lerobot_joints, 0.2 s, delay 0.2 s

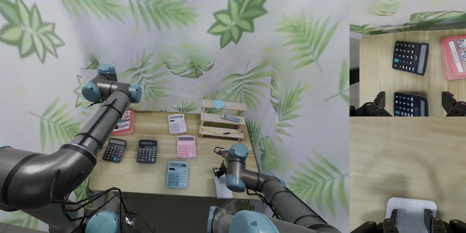R joints 76 -103 151 -138 -90 159, 292 -238 29, 0 0 -100, 13 -99 0, 45. L joints 82 -84 94 -88 -92 -278, 482 361 244, -22 0 -98, 98 0 -22, 88. Camera -65 48 986, 63 0 -77, 3 -100 2
{"right_j1.pos": 76.1, "right_j2.pos": -102.9, "right_j3.pos": 151.1, "right_j4.pos": -138.5, "right_j5.pos": -89.8, "right_j6.pos": 158.9, "right_grip.pos": 51, "left_j1.pos": 81.8, "left_j2.pos": -84.0, "left_j3.pos": 94.4, "left_j4.pos": -87.8, "left_j5.pos": -91.8, "left_j6.pos": -277.7, "left_grip.pos": 100}

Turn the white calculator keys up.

{"right_j1.pos": 77.7, "right_j2.pos": -92.5, "right_j3.pos": 146.7, "right_j4.pos": -144.8, "right_j5.pos": -89.8, "right_j6.pos": 164.6, "right_grip.pos": 50, "left_j1.pos": 81.8, "left_j2.pos": -84.0, "left_j3.pos": 94.4, "left_j4.pos": -87.8, "left_j5.pos": -91.8, "left_j6.pos": -277.7, "left_grip.pos": 100}
